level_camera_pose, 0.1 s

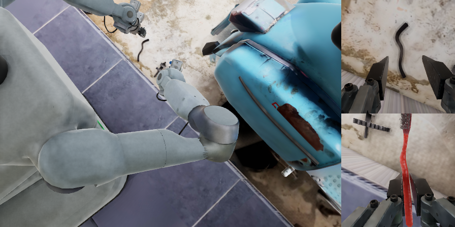R 3 1205 371, 1 98 22, 95 6 -31, 11. L -158 1260 665, 8 97 21, 94 0 -35, 43. Camera 1415, 0 98 20, 100 0 0
R501801343501598522595506469011 L461815416508597521594500465043

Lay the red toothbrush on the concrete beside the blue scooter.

R510803345504597522591506459000 L461815416508597521594499465044
